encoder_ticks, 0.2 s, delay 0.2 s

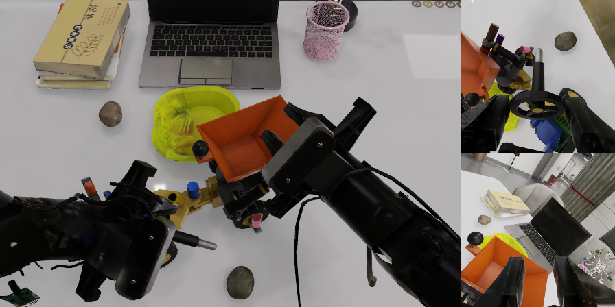R joints 23 70 -45 -26 -16 -8, 351 -106 274, 85 49 -21, 51 -64 57, 26. L joints -39 80 -64 -12 47 90, 249 52 202, 35 -48 -80, -70 43 -57, 51. Camera 6 -37 726, 56 -1 -83, -1 -100 0
2311,2844,1540,1754,1871,1957,26,1605,2954,1322,1908,2583,3077,51

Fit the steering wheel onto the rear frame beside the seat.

2256,2865,1477,1849,1903,1894,26,1574,3047,1177,2080,2699,3008,11
